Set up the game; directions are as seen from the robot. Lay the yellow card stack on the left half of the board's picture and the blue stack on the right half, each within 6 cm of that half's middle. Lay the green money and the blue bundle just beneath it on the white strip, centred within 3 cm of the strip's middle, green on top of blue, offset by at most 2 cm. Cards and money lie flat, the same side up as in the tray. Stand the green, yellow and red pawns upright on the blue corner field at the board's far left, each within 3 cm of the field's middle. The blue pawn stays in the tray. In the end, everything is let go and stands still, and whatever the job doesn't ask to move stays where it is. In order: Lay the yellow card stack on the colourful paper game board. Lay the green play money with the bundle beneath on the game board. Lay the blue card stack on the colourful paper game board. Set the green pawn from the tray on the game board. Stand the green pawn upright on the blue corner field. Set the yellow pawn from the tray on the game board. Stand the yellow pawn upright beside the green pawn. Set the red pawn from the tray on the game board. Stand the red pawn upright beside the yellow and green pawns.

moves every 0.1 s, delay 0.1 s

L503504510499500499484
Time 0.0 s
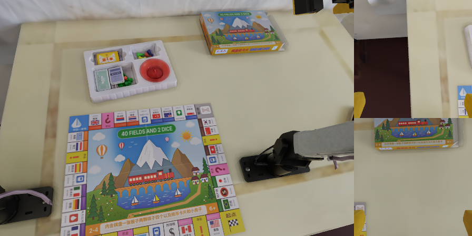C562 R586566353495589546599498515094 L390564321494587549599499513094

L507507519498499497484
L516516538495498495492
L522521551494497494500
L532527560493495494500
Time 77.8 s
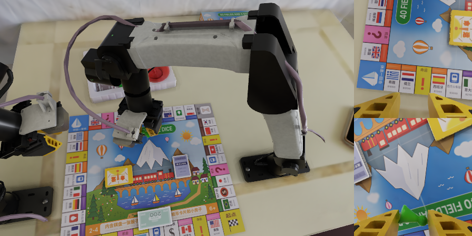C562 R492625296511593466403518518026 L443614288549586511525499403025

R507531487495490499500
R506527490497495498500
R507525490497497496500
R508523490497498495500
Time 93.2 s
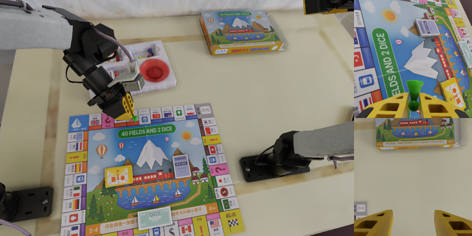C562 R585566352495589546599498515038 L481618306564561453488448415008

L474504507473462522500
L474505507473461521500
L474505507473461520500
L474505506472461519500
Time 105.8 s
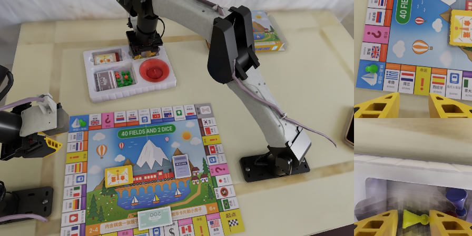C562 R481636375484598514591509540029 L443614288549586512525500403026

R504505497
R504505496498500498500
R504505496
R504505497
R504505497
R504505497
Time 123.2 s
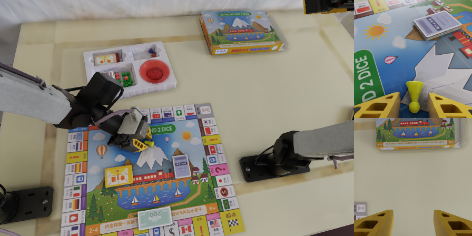C562 R585566353495589545599498516037 L493637295581552474470499405024

L500499500500500500492
L500499500500500500492
L500499500500500500493
L500499500500500500494
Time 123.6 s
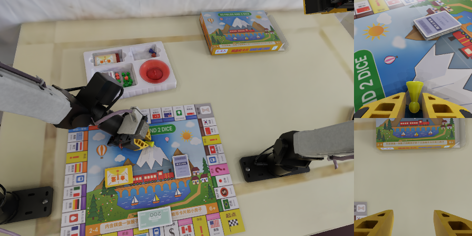C562 R585566353495589545599498516037 L493637295581552474470499405014

L500499500500500500495
L500499500500500500495
L500499500500500500495
L500499500500500500495
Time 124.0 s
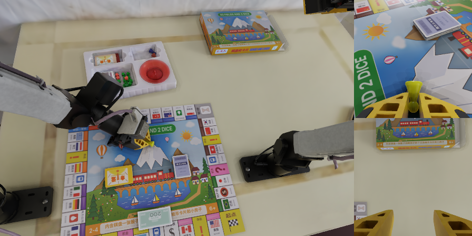C562 R585566353495589545599498516037 L493637295581552474470499405008

L502490502503500498506
L504481505505500496500
L505474506507500494500
L506472507508501493500
L505480505506501495500
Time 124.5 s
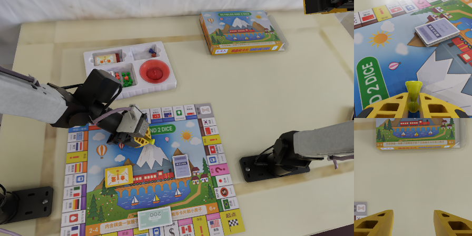C562 R585566353495589545599498516037 L494632296583551476470503405008

L504488504504501496500
L503491504504501497500
L503491504503501497500
L503491504503501497500
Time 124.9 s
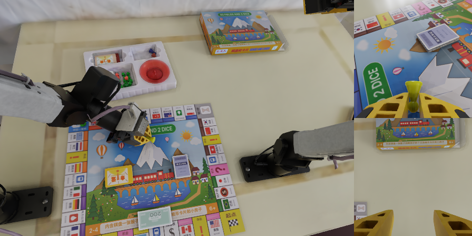C562 R585566353495589545599498516037 L494631296583550476470505405008

L504491504504500497500
L504492504503500497500
L503493504503500498500
L502497502
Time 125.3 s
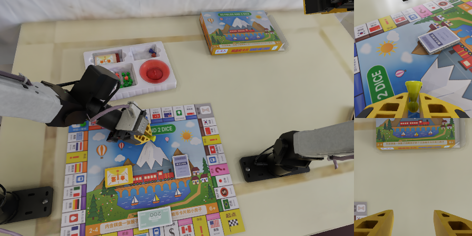C562 R585566353495589545599498516037 L494629296584550477470507405008

L502497502
L501498501
hold
hold
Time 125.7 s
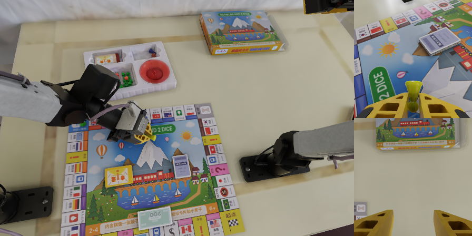C562 R585566353495589545599498516037 L494629297584549477470508405008

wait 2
L498491504498497500500
L496482507496494500500
L490476512487487504500
L484476516479481507500
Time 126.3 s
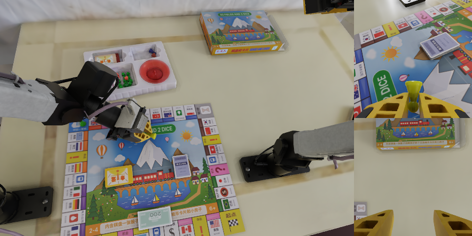C562 R585566353495589545599498516037 L494625297585549478472507404008

L478485520472474510500
L476493520468471511500
L473501519465469512500
L473504519464468512500
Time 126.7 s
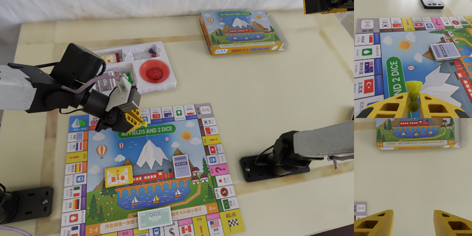C562 R585566353495589545599498516037 L488619302584551485491485402008

L473504519464467511500
L473503518465466511500
L472503516465466510500
L471502514465466509500
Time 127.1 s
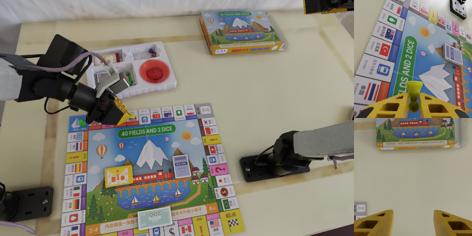C562 R585566353495589545599498516037 L479620307581559493529449419008

L471503513466465508500
L471503512466465508500
L471503510466464507500
L471502509466464507500
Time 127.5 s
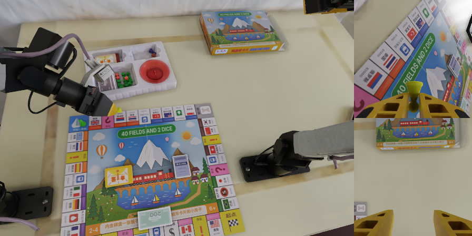C562 R585566353495589545599498516037 L469620311577564499557431454008

L471502506466464506500
L471502506467464506500
L471502504467463506500
L471502503468463506500
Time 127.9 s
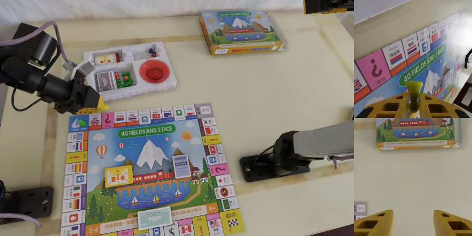C562 R585566353495589545599498516037 L461620312572569503569428501008

L470502501468463505500
L470502500468462505500
L471502499467462504500
L472502498467462504500
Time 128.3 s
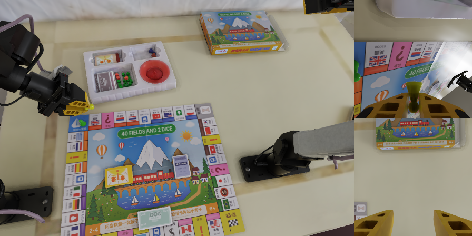C562 R585566353495589545599498516037 L453619312568574505566437541008

L472504496467462504500
L472505495468462504500
L475507494470464504500
L477509493472467504500
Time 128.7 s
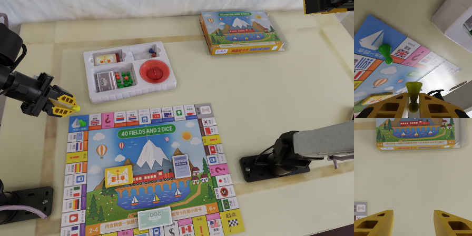C562 R585566353495589545599498516037 L444619311563577506545458579008

L485514493477473503500
L491518492481478503500
L499524489485486502500
L504528487488490502500
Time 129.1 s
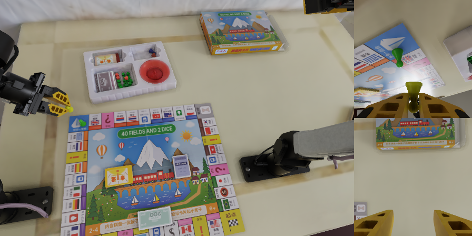C562 R585566353495589545599498516037 L440621312560580508520476595008

L503524487489494502500
L502519485489496501500
L499515487490497501500
L499515487491498501500
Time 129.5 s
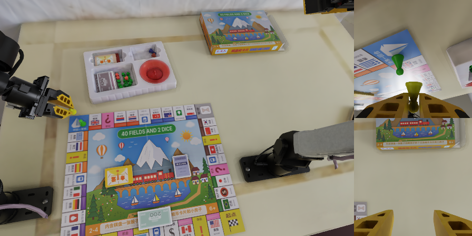C562 R585566353495589545599498516037 L441624312559580509515478596008

L499515487491498501500
L499515487491498501500
L499512490493498501500
L499506495496499501500
